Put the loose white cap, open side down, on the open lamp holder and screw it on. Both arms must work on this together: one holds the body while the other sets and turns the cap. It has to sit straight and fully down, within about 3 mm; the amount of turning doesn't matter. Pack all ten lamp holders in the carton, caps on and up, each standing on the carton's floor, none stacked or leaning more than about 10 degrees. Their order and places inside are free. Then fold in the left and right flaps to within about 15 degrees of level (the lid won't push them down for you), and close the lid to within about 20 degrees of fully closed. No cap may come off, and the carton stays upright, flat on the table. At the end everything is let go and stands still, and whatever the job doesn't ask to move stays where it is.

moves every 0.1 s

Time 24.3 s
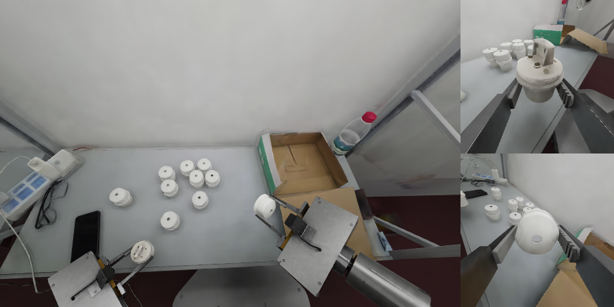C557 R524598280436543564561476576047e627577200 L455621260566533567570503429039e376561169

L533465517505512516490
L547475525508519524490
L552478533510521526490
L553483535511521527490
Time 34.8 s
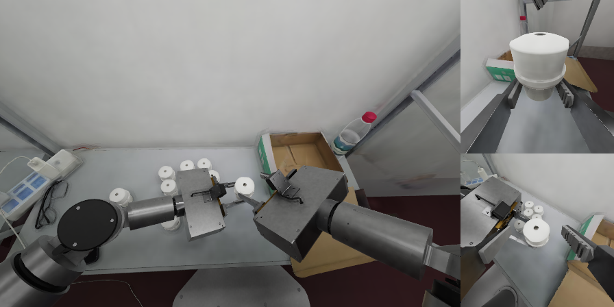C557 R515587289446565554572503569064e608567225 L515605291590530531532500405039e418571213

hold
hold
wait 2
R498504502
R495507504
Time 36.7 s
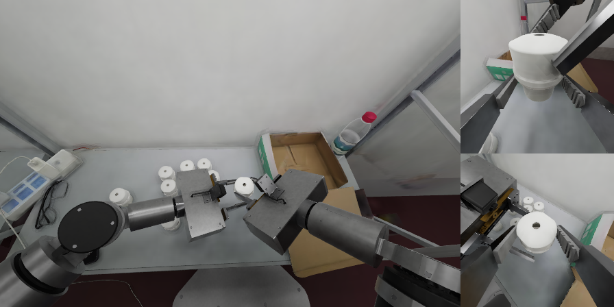C557 R512596291447565554571501570047e607568223 L515605291590530531533500406056e416571213

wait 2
L497499499
L494498498
R507499502 L488496497
R514499504 L482495494
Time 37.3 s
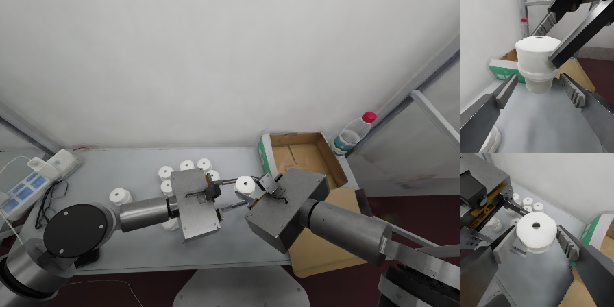C557 R514596292446565554571501570047e608568223 L512603290590529531533500405056e413571212

R528503512500504500490 L474496494499500503500
R541506518500508500490 L470496495498500505500
R552512525500515500490 L466503498497499511505
R558516530500521500490 L463510502495499516505
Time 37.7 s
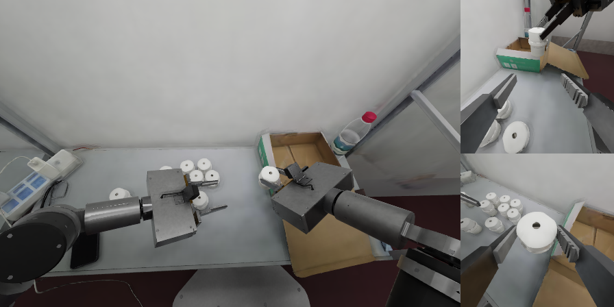C557 R533599302456565562583502556047e616571221 L498604288585542530534498406060e403570210

R561511530500523499490 L468520507495499517500
R562506529500523499490e501504490 L474528509495499517500
R562505529500522500490 L478529509496499516500
R563504529500523500490 L479528510496499515500
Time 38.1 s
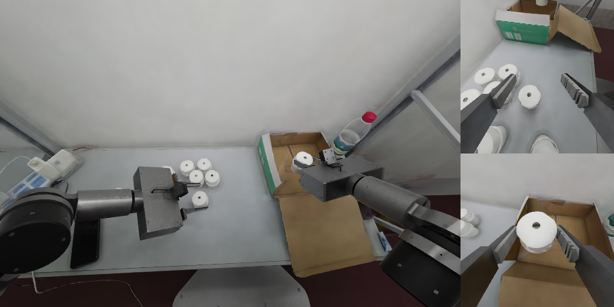C557 R560603316481566573597501523047e618572218 L486615291572564527536499407060e401568214

R555503525501520499490 L483523508496499512500
R546503522501516500490e510496513 L486518507497499509500
R531502515500511500490e513495515 L491512504498499506500
R519500509500506499490 L495506503499500504500
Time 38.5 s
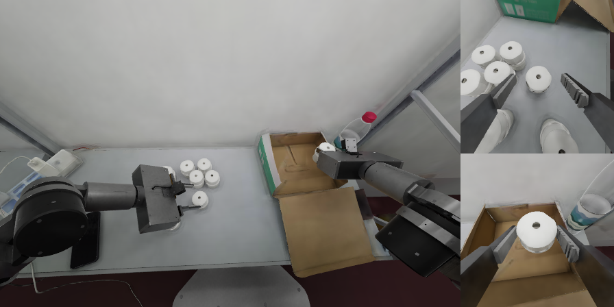C557 R577604325498565576600501502047e620571221 L481622293563573525538499407060e402566218

R508500504500503500490 L498503501
hold
hold
hold
R500501506 L500501500
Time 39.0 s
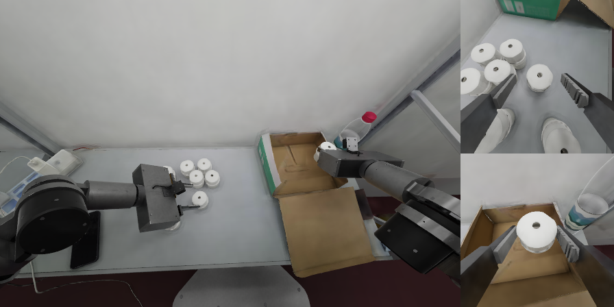C557 R579605326499565576600501500047e620570223 L481623294562574524537499407060e403566219

R499501511 L501501500
R497502524 L502503500
R495503535e499482534 L503504501
R495503540500501500490e497476539 L503505501
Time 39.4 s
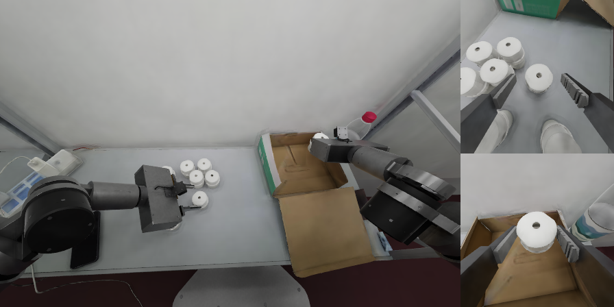C557 R577606335499566575600502499047e619566230 L481624294562575524538498407060e403566219

R494504544 L504507500500499500500
R497518530 L504508501
R497531513 L503508501
R499537504 L502508501
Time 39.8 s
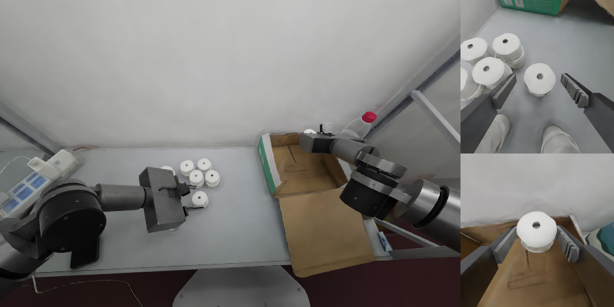C557 R575615348500566575600501499047e614558240 L483627294562575525538499408060e405566219

R499535502e496490511 L502508501
R500526501e498490511 L502507500
R499516501 L501505500
R499511501 L501503501
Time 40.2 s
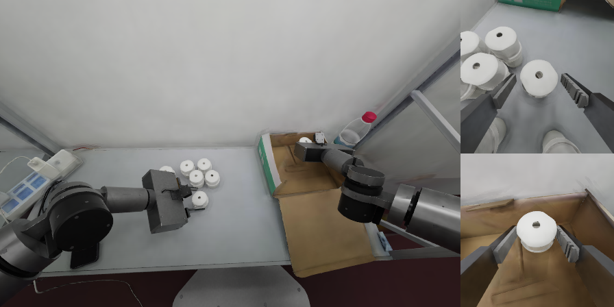C557 R576628348501566575600501498047e612555244 L483630294562575525538499408060e407567219

R499509500 L501502501
R500504500500500499514 L500501500500500500475
R499501500500500499510 L500500500500500500475
L500500500500500500489
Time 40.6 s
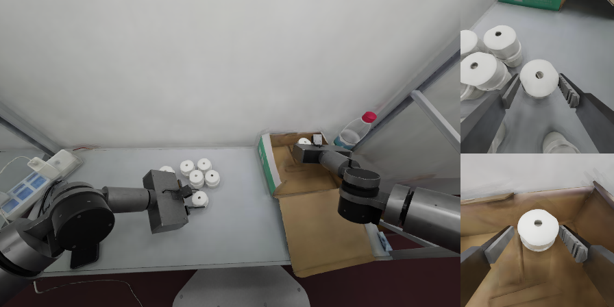C557 R575630348501566575600500498057e610553245 L484631294562575525538499408047e407567219

L500500500500500500489
L500500500500500500489
hold
R500494498 L500497500
R500487497 L500494500
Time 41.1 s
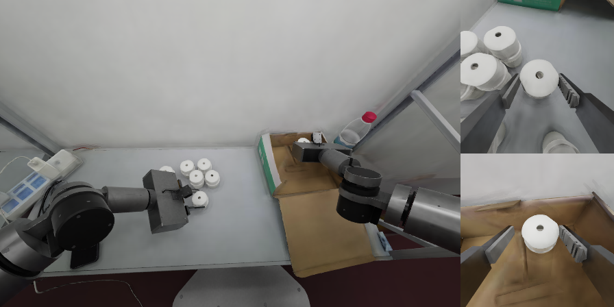C557 R574627348500565576600500499056e611555244 L484630294562575524538499408047e407567220

R499478491e520513491 L502487500
R498469486500500501500e524514489 L504481500
R488473472503497501500 L516484497
R479479461505495500500 L527488495500502500490
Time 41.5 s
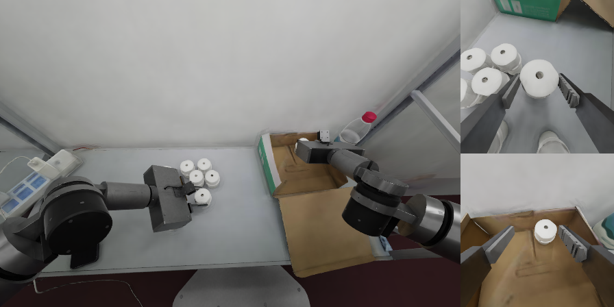C557 R570614339497563578600502502056e620562237 L488624294562575524538499407047e409567220

R476490455502489499511 L535493495
R474496454500484500511 L537498495
R474498453499483500500e513520464 L538499494
R474500452499483499500e507519461 L538499495500501500490
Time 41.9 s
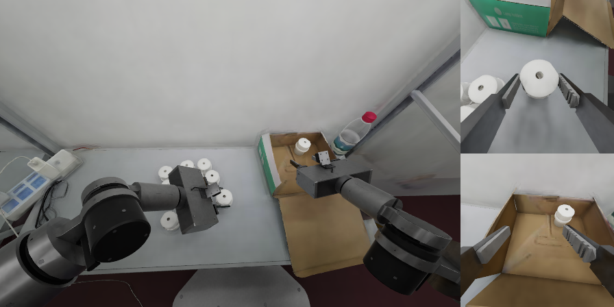C557 R561612321482562576597499523067e626569226 L502622293562575524537499407047e419567222

R474501452499483501500 L537501495e521494509
R474500453499482500500 L535504495e519493509
R477501456499484500500e506509473 L527506496501501500490
R479501461499486500500e499509470 L522506497
